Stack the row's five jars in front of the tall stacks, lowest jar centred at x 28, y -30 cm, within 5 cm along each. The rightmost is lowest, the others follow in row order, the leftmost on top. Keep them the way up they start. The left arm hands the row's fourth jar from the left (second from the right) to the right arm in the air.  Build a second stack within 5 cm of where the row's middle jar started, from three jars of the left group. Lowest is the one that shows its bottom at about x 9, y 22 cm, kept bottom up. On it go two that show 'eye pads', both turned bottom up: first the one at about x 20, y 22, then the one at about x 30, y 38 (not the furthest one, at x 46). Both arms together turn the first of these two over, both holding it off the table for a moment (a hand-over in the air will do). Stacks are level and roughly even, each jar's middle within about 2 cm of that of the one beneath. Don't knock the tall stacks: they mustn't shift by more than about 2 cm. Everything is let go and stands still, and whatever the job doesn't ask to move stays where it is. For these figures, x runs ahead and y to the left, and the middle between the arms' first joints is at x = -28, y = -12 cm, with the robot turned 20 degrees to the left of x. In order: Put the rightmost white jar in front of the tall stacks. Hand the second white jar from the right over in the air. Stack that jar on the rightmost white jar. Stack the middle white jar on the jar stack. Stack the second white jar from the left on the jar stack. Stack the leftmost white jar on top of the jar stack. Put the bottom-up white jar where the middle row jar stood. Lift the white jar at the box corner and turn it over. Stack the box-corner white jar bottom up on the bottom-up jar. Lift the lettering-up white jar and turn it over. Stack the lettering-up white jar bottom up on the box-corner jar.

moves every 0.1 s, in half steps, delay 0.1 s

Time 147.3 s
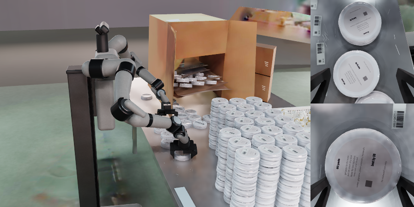C520 R533716641499593537600500501089e463627585 L514700702502583444400499495089e454617781

hold
hold
R500500500500500500460
R500500500500500500460
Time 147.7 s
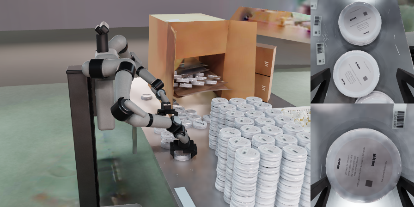C520 R533716641499593537600501501086e464627585 L514700702502583444400499495089e454617781

R502500500500500500460
R502500500500500500460
R500500500500502500460
R500488498
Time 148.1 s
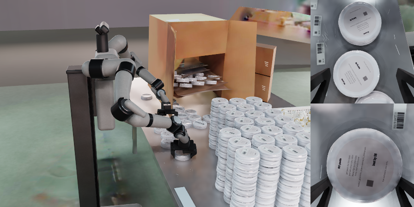C520 R533716641499593537600501501084e464627585 L514700702502583444400499495089e454617781

R501480496
R501452492
R502432484
R520436471498512498490 L504504484496500499500
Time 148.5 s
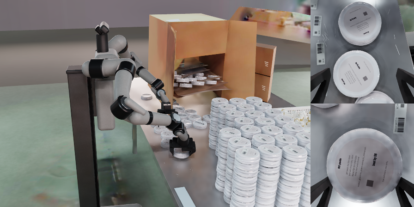C520 R532711642497592538600502501084e463624584 L514700702502583444400499495089e454617780

R530454460498524498490 L508508471494500499500
R536484446498542500490 L515518450492502499500
R541502435498554500490 L520530442492500499500
R550510432500558498490 L517528448492500499500
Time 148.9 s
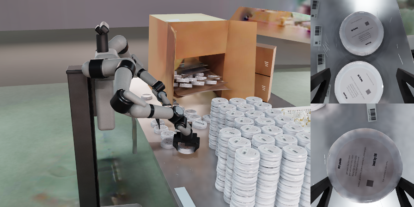C520 R539703634506593536598501480084e464617582 L516702696502580441400499496089e456621778

R548516428500562500490 L512522457
R548518434502554500490 L511514481
R551522436504544499490 L507504495
R544524444502528498490 L506502503
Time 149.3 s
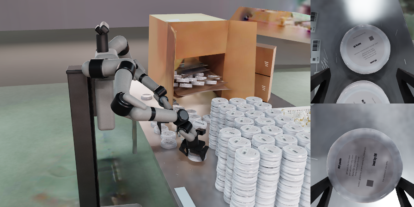C520 R549706619520593530583500444084e464621583 L518706688501578438400499497089e459627774

R534524458502512500490 L503504505
R521510483 L503504505
R516494500 L503504505
R505494505 L502504502
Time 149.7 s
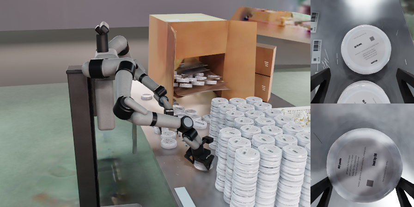C520 R554711610522593528577501436084e466626585 L518705689502578438400500497089e459627774

R503496505 L502502502
R503496505
R504496503
R502498502
hold
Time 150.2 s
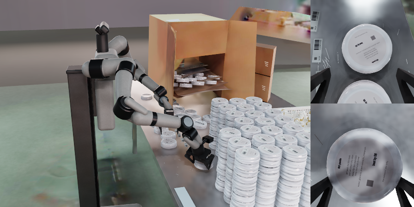C520 R554710610522593528577501436084e466626585 L518706689502578438400500497089e459627774

R498510500 L495504507
R496524497 L490508515
R497528495 L489520509
R493530491 L492530501
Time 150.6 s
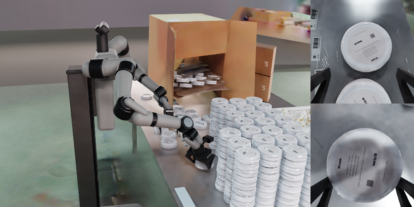C520 R555711611524593529578500437084e466626586 L518707690502579438400500496089e458627774

R495520495 L494538485
R496510497 L496538471
R496504497 L497526461
R497504495 L497514463
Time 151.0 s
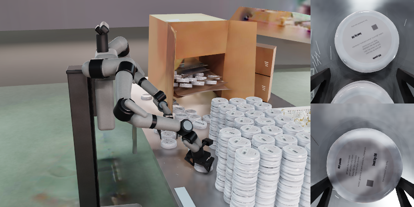C520 R554714611523593529577501437084e466628586 L517714689503579439400500495089e458631771

R497504495 L498504467
R497504495 L498502473
R499502496 L494502483
R499502496 L495502493
